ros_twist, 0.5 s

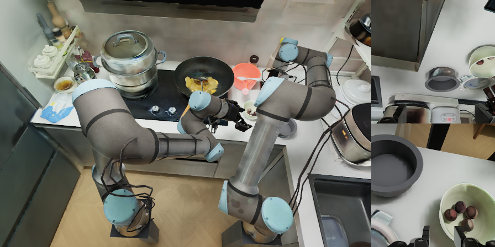R 638 -382 95, -48 19 -86, 1 98 21, 34. L 405 -216 221, 19 -76 -62, 97 24 0, 87. Camera -162 49 1031, 55 1 -84, 4 -100 1

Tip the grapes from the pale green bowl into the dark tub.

right_twist: {linear: {x: -0.038, y: 0.012, z: -0.036}, angular: {x: 0.00, y: 0.00, z: 0.00}}
right_gripper: {position: 0.034}
left_twist: {linear: {x: 0.000, y: 0.000, z: 0.000}, angular: {x: 0.00, y: 0.00, z: 0.00}}
left_gripper: {position: 0.087}
